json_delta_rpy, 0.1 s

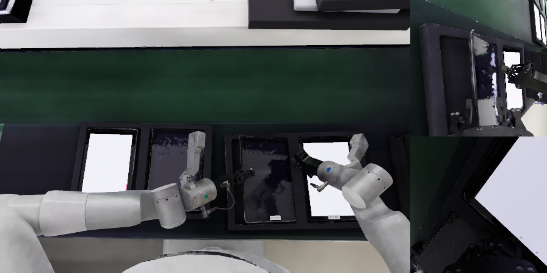R 337 -243 40, 43 30 -85, -65 -55 -52, 0. L 286 -82 84, 39 -71 -58, -2 -64 77, 38. Camera 147 1 855, 31 3 -95, 1 -100 -3

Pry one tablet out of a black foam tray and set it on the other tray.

{"left": {"position": {"x": 1.6, "y": -1.2, "z": 4.7}, "rotation": {"roll": -2.1, "pitch": 2.3, "yaw": 0.5}, "grip": 0.51}}
